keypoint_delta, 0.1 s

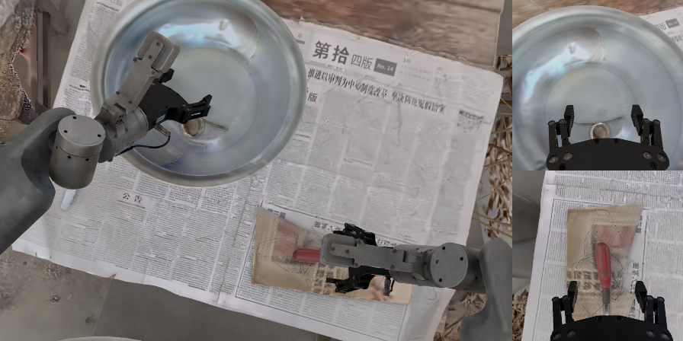R 136 1052 37, -56 82 9, 16 0 99, 69. L -113 979 301, 46 69 55, 81 -8 -58, 69. Camera 1137, 0 99 17, 100 0 0

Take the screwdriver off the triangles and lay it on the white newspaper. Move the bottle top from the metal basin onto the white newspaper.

R500500500500500500500500500 L506524482484519491483514489
